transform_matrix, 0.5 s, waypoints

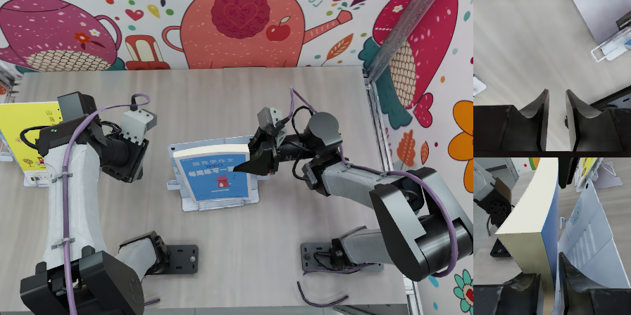R 199 32 171, -12 99 0, 97 11 -23, 14. L 198 270 132, 24 -24 -94, -49 -86 9, 20. Camera -23 28 810, 35 0 -94, -2 -100 -1
right matrix: 0.233 0.965 -0.117 0.199 0.024 0.115 0.993 0.032 0.972 -0.234 0.004 0.171; gripper: 0.014
left matrix: 0.834 -0.494 0.245 0.198 -0.442 -0.864 -0.239 0.270 0.330 0.091 -0.940 0.132; gripper: 0.020

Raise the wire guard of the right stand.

right matrix: 0.267 0.957 -0.111 0.198 0.031 0.107 0.994 0.034 0.963 -0.269 -0.001 0.151; gripper: 0.000
left matrix: 0.834 -0.492 0.249 0.197 -0.440 -0.866 -0.237 0.270 0.332 0.088 -0.939 0.132
